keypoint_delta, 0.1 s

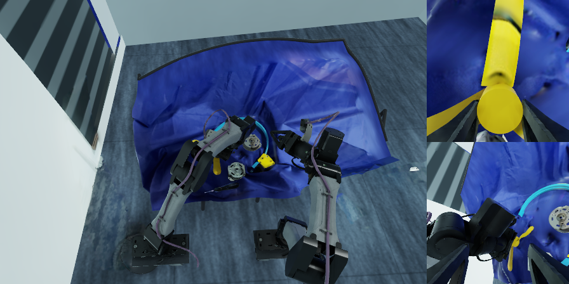R 220 711 442, -61 33 72, 61 78 16, 58. L 15 916 491, -37 91 18, 42 -1 91, 40. Camera 992, -1 86 51, 100 1 0

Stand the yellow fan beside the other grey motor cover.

R500500500497497499503504501 L498503499492500491496497499
